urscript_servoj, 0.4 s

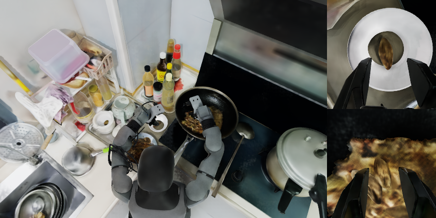R joints -111 -45 77 49 82 69 13, 423 -161 117, 48 7 -88, 33 -94 11, 32. L joints -96 32 -62 43 -32 59 -53, 395 52 58, 22 -38 -90, -85 -52 1, 43. Camera -115 -16 1017, 53 3 -85, 7 -100 1
servoj([-1.9430, -0.7855, 1.3515, 0.8587, 1.4292, 1.2000, 0.2334]) # right
rq_move(154) # right
servoj([-1.6834, 0.5505, -1.0791, 0.7468, -0.5669, 1.0363, -0.9170]) # left
rq_move(122) # left

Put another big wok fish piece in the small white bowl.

servoj([-1.9249, -0.7645, 1.3007, 0.9286, 1.4894, 1.2036, 0.1512]) # right
rq_move(156) # right
rq_move(119) # left
